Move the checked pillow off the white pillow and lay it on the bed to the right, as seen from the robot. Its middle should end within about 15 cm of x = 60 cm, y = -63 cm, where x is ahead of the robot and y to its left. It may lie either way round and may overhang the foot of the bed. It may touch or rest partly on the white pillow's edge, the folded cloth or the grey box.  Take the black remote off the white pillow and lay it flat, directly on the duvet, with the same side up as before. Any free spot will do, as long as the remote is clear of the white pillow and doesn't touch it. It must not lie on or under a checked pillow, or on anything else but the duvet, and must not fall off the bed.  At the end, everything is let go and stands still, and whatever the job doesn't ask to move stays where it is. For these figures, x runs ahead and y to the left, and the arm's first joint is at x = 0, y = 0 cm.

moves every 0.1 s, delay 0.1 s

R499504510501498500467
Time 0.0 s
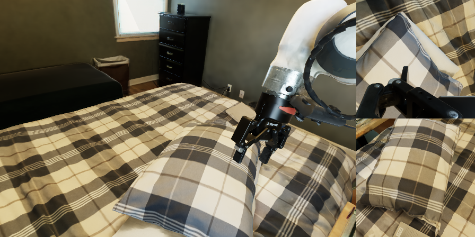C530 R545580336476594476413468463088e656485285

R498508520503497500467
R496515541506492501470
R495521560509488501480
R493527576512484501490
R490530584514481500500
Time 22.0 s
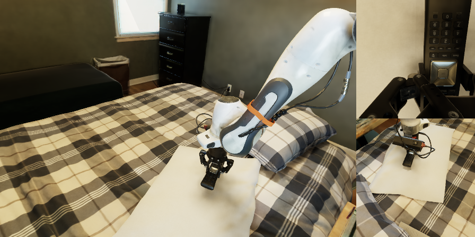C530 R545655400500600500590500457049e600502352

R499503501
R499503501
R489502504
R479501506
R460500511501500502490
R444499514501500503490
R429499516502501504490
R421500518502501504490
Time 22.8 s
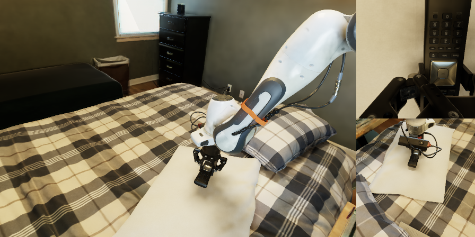C530 R536654403498600501591503459049e598504353

R416501520502502504490
R415503521502503504490
R414504522502503504490
R414504523502503504490
R414505523502503504490
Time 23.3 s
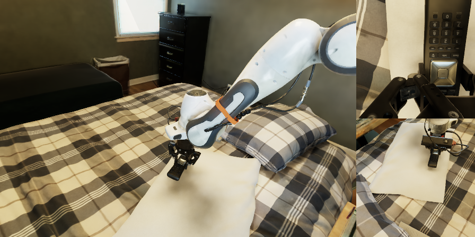C530 R511652408492600503591509460049e589512355

R413506524502503504490
R414516524502503503490
R415525523501503503490
R427544521501503502490
R438559519501503501490
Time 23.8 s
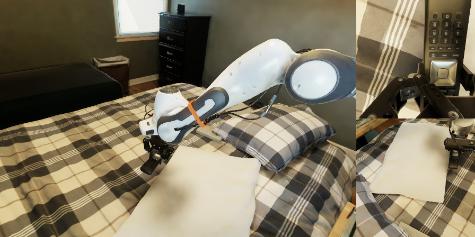C530 R480654415486599505591514461049e577532357

R458565515501504500490
R472563512502504500490
R482549510502503500490
R487534509503503500490
R489521508503502500490
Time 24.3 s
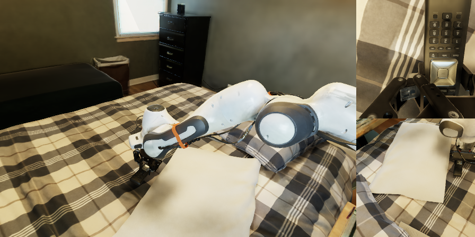C530 R470675418486599503590514460049e570559358

R490515506503502500490
R491509504503501499490
R493507502503501499490
R495506501
R496505500
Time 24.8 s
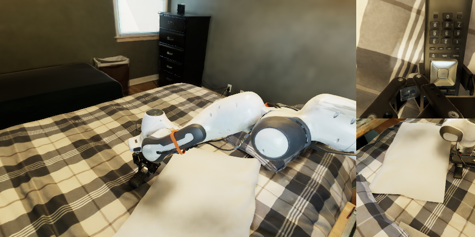C530 R468679420485599504590515459049e570567357

R497504500502501499531
R497503500502501499531
R497503500502501499531
R498502500502501499523
R500501500501501499514
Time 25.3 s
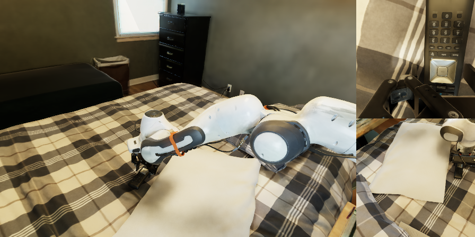C530 R467679420485599506590516459071e569569356

R501500501501501499505
R502499502
R502499502
R502499501
hold
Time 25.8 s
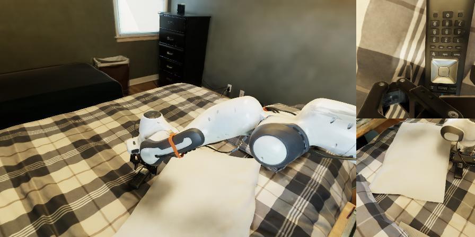C530 R467680420486599507590515458080e569570356

R503489499
R504479498
R507457496
R511439494
R516425492
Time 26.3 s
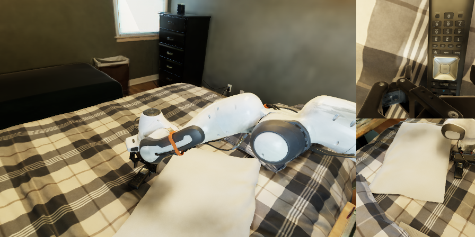C530 R466675420486599508590516458080e569565356

R521419490
R523430488
R524443485
R522466483497499499500
R519484483497499499500
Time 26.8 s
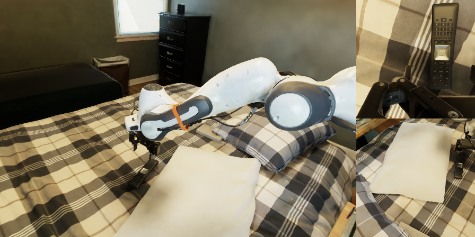C530 R468650422485598509589517459080e571544356

R515495485497499499500
R511499487497500500500
R508498489
R506496491
R506496492
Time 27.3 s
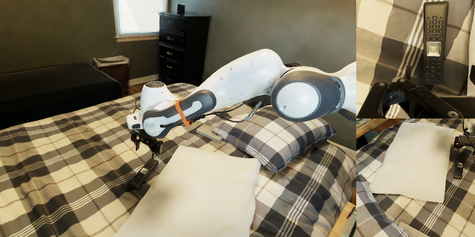C530 R470649420487599508590515458080e573539356

R506499493
R506503493
R504506495
R502506497
R499504500
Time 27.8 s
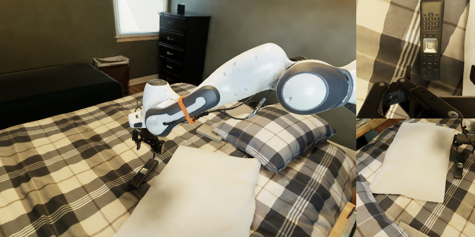C530 R472647417486599507589515458080e574535356

R498501501
R497500502
R497499502
R497500502
R498500502
R498500502
R498500502
R498500502
R499501501
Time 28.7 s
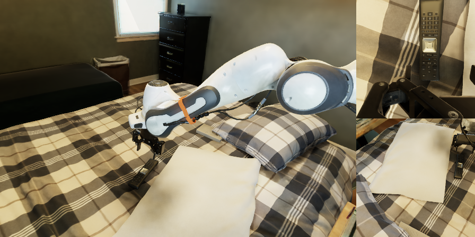C530 R472647417486599507589516458080e574535356

R499502501
R500503500
R500503500
R500503500
R500502500
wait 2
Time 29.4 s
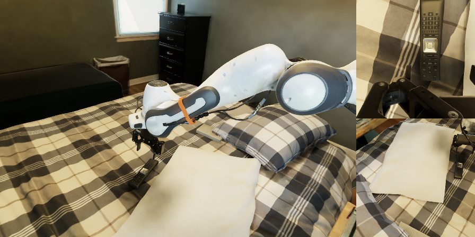C530 R472647417486599506589516458080e574535356

hold
hold
hold
hold
hold
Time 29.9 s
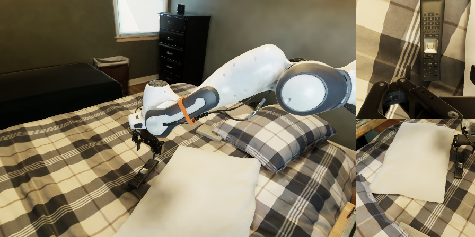C530 R472647418486599506589516458080e574535356

hold
hold
hold
hold
hold
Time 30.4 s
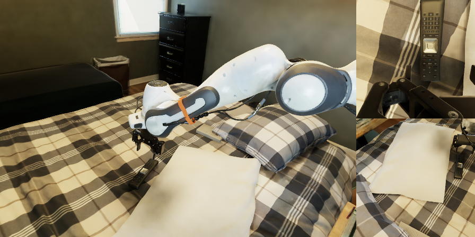C530 R472647418486599506589516458080e574535356

done
